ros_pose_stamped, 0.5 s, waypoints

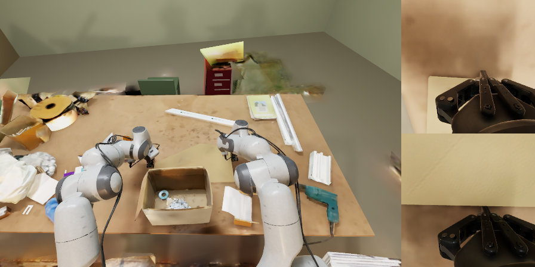R 709 -288 14, 1 4 -100, 100 -3 1, 0. L 702 246 13, 0 -2 -100, 100 -2 0, 0. Camera -90 -39 1121, 69 -3 -72, -7 -100 -2
right_pose: {position: {x: 0.7087, y: -0.2876, z: 0.0136}, orientation: {x: -0.716, y: -0.697, z: -0.017, w: 0.012}}
right_gripper: {position: 0.0004}
left_pose: {position: {x: 0.7018, y: 0.2458, z: 0.0129}, orientation: {x: 0.713, y: 0.701, z: -0.007, w: 0.008}}
left_gripper: {position: 0.0002}

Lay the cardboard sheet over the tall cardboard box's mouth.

right_pose: {position: {x: 0.7201, y: -0.2569, z: 0.1136}, orientation: {x: -0.717, y: -0.697, z: -0.014, w: 0.016}}
right_gripper: {position: 0.0001}
left_pose: {position: {x: 0.7106, y: 0.2147, z: 0.1111}, orientation: {x: 0.718, y: 0.696, z: -0.014, w: 0.012}}
left_gripper: {position: 0.0000}
